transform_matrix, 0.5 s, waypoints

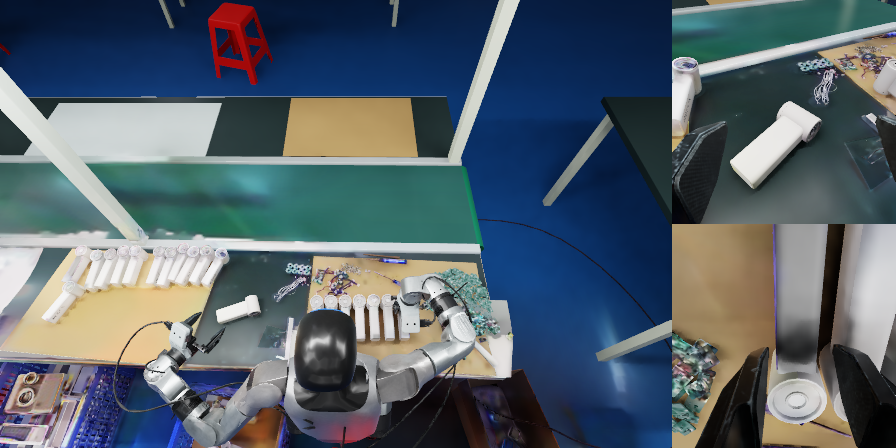R 238 -199 63, -1 1 -100, -3 100 1, 35. L 164 348 146, 84 -48 -25, -49 -87 4, 82. Camera -150 -32 1132, 55 4 -84, 3 -100 -2
right matrix: -1.000 -0.029 -0.006 0.238 -0.029 1.000 0.007 -0.199 0.006 0.007 -1.000 0.063; gripper: 0.035
left matrix: 0.240 -0.487 0.840 0.164 -0.087 -0.872 -0.481 0.348 0.967 0.042 -0.252 0.146; gripper: 0.082

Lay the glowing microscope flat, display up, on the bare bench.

right matrix: -1.000 -0.029 0.007 0.239 -0.029 1.000 -0.004 -0.200 -0.006 -0.004 -1.000 0.037; gripper: 0.034
left matrix: 0.240 -0.487 0.840 0.164 -0.087 -0.872 -0.481 0.348 0.967 0.042 -0.251 0.146
